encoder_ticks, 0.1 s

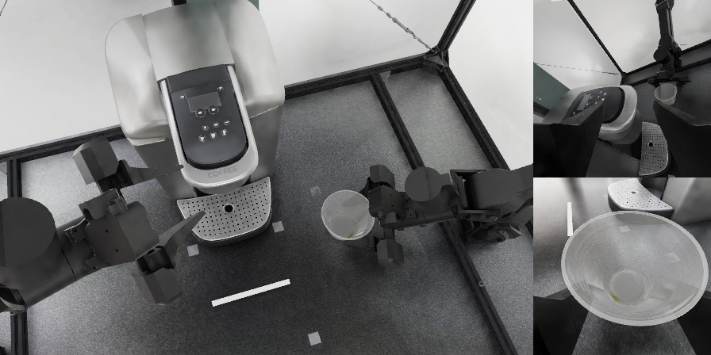R joints -3 54 1 17 0 0, 75 -220 29, 24 77 -59, 95 -30 0, 72. L joints -10 75 73 -17 -20 27, 72 48 350, 37 -88 -30, -83 -17 -53, 56. Camera -145 11 813, 41 -12 -90, -28 -96 0
2015,2665,2062,2237,2051,2051,72,1931,2902,2881,1858,1820,2358,56

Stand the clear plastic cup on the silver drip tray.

2015,2663,2062,2237,2051,2051,67,1931,2902,2881,1858,1820,2358,58
